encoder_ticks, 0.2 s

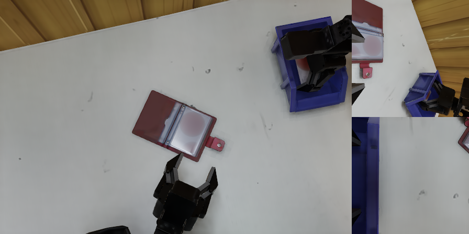R joints -21 -51 30 -74 13 1 73, 417 -371 25, 0 35 -94, 100 -3 -1, 85. L joints -5 29 -68 -126 32 35 43, 254 -99 102, 67 -51 -53, -61 -79 0, 59. Camera 203 -48 954, 18 -4 -98, -23 -97 0
1803,1473,2388,1211,2192,2054,2873,85,1995,2375,1277,610,2413,2449,2541,59

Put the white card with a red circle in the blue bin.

1800,1480,2392,1229,2196,2045,2866,74,1995,2375,1277,610,2413,2449,2541,60
